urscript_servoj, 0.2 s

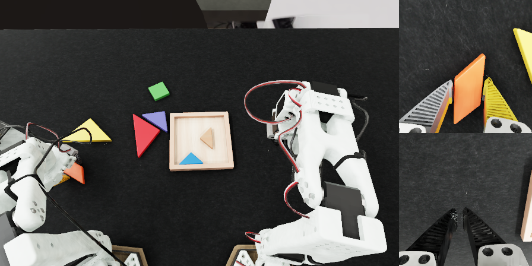R joints 12 7 8 73 103, 206 -152 56, 5 0 -100, 4 100 1, 0. L joints -40 -2 38 45 -60, 168 216 13, 13 8 -99, 87 -48 8, 24. Camera 31 -8 455, 43 -3 -90, -1 -100 2
servoj([0.2105, 0.1196, 0.1395, 1.2671, 1.7984]) # right
rq_move(255) # right
servoj([-0.6948, -0.0302, 0.6677, 0.7881, -1.0445]) # left
rq_move(199) # left

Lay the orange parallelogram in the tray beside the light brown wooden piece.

rq_move(230) # left
